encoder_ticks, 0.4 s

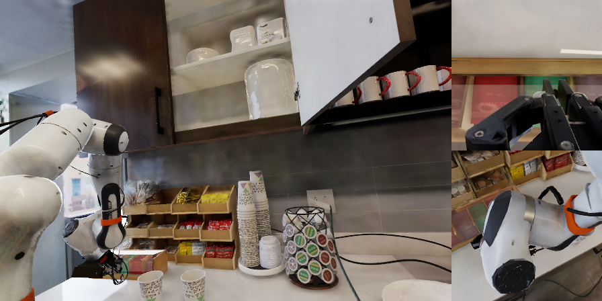R joints 33 44 21 -115 -133 149 140, 387 514 59, 58 35 -74, -50 86 1, 12. Camera 12 -614 469, 71 69 8, 70 -71 -10
2421,2545,2286,737,537,3745,3641,12

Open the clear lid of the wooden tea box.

2419,2422,2287,677,606,3771,3594,0
